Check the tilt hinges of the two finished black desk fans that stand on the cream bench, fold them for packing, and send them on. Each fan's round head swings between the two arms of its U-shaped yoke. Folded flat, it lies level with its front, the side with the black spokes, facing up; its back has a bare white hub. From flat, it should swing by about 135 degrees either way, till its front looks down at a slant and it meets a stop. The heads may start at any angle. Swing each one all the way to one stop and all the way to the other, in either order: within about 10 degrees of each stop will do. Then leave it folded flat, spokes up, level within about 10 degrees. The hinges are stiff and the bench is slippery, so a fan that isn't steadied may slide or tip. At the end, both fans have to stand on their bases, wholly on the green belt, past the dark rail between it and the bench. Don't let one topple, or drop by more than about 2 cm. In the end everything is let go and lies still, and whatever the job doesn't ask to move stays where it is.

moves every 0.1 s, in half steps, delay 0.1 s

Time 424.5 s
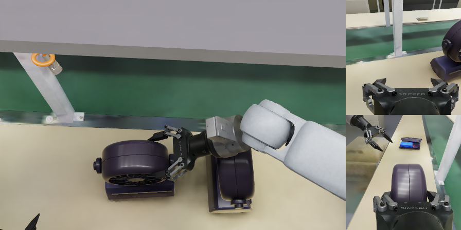C569 R483739314419558495494499600079e612667266 L413748290526559576595497470102e404695143

hold
hold
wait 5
R502502500500502498524
R502502500500502498524
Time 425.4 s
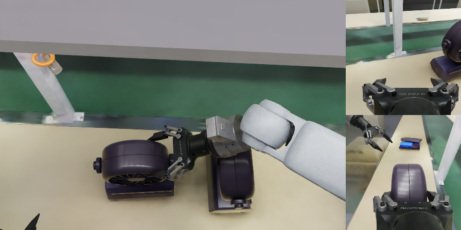C569 R483739315419559496494499600079e612668266 L413748290526559576595497470102e404695143

R500500500500500500521
R496496496500498502507
R496496496
R496498496
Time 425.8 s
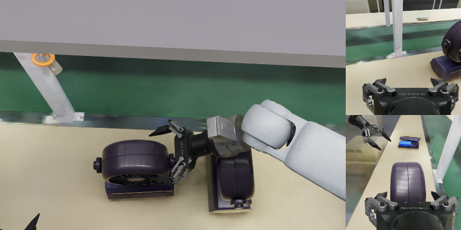C569 R484740315419559496495499600100e613668265 L413748290526559576595497470102e404695143

R496498496
R498498498
R510486495504510506500 L514496507504512494500
R524474491513522513500 L529494515509524490500
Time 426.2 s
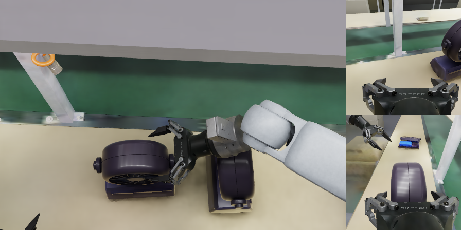C569 R484738315418558499497498600100e615668262 L415747290530558576594496466102e402695145

R537466478515528517500 L529494523511528489500
R538464468517528517500 L531496522509528488500e440502539
R544462464517528515500 L533494524509528488500e440506545
R550462457517530515500 L533498524509526488500
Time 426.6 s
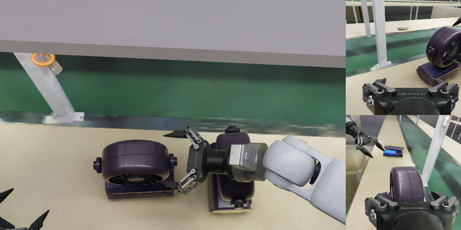C569 R492731312415547524519486597100e625668245 L422745295550548572584492447102e393696151

R533478470510518509500 L519500515506514492500
R534484466506516508500 L519498515506514494500
R551476473512524509500 L533492518508522492500
R546484468510520507500e521490411 L525494519508518492500
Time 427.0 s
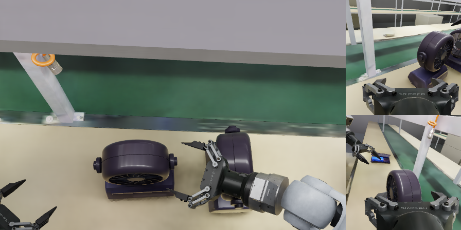C569 R499727308416539539534480592100e632666230 L427744298561542567577490437102e387699157

R544488466508518508500e516488415 L521498519506516492500
R557484471512524509500 L529496521507520490500
R553492471508522506500 L525494521508518492500
R550498467506522506500 L525498519506518492500
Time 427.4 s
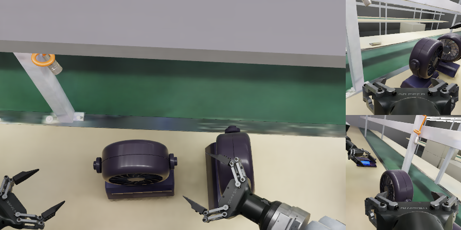C569 R510723303422530555549475584100e635662213 L433742301572534560567489426102e381702167

R561496471510526509500 L533494522508522492500
R553506471506522508500 L525494521506516494500
R551514473506524506500 L527496519508518492500
R559514473510530507500 L537494520509524488500
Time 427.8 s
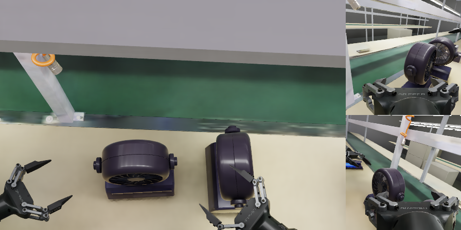C569 R522722298432520571565471570100e635657202 L441740305583526550553490416102e376706179

R543520476504520506500 L523498519506516492500
R537528478504522506500 L523498519506516492500
R547530486510532507500 L537494518509524490500
R539550478505534510500 L539494524511528487500
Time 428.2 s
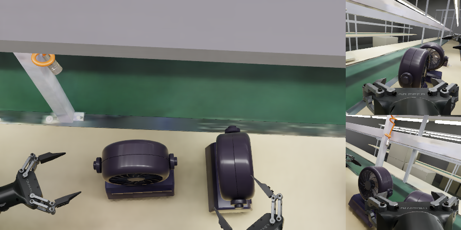C569 R531724295445512583577470556100e635658202 L447739308590518539541492409102e374710189

R527550485505532510500 L535498520509526490500
R509536490502518506500 L519502515504516494500
R500534496502516506500 L517500511504514494500e491498551
R504526504504522506500 L522500509506516492500e489494555
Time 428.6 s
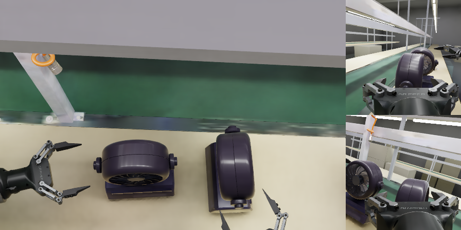C569 R536731293462506592588473538100e634669212 L453738311596510525526495403102e375714204

R496530498502518508500e481576521 L520500509506516494500
R498520498502512504500e486550501 L512502507504510496500
R502514504502512502500 L510500507504508496500
R498508508502512504500 L512502503504508496500e490488533
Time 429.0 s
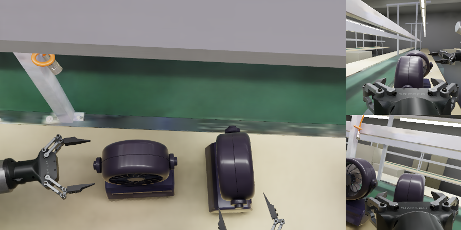C569 R537736294473503596593476526100e631682216 L457737312599505516516498401102e374714213

R496508508502512506500 L512502503504508496500e484482537
R496510506500512504500 L508504502502510498500
R498510506500512504500e485540487 L510502501502510496500
R498506508502510504500e485540479 L510500505504508496500
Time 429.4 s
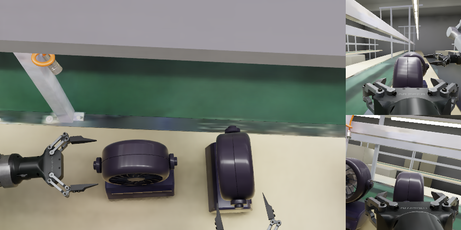C569 R536737295482501598596479518100e628689218 L460737312600502509509500400102e373713219

R500506504502506502500 L506502504e493488522
Le487484513
L496504500
hold
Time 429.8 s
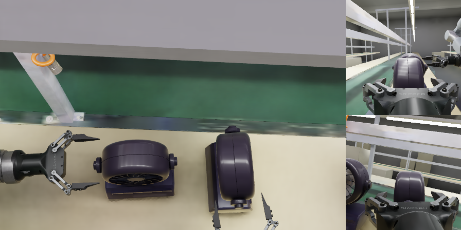C569 R536738296485500599597480514100e626694216 L461737312600500506506501400102e373713222

hold
R499500520 L518500501502500500500
R498500540500500502500 L538500502506500500500
R497496550 L550496499
R494496548e494512492 L548496500e497494514
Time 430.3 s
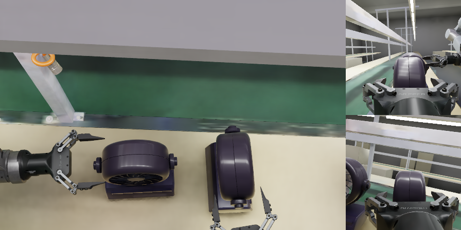C569 R536738301485500599597481514100e626694217 L466738313600500507507503400102e374713223

R496496538e495514484 L538496500e491488516
R501500526 L528498497
R501502512498502500460 L514496499500502500460
R498500504500500500460 L506496500500502500460
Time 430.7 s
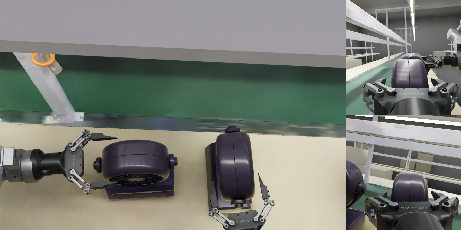C569 R535738307486500599597481514092e625696216 L472738313600500506506503400093e374713225

R498498502500500500460 L504498500500500500460
R498498502500500500460 L502500500500500500460
R498498502500500500460 L502500498500500500460
R498498502500500500460 L502500498500500500460
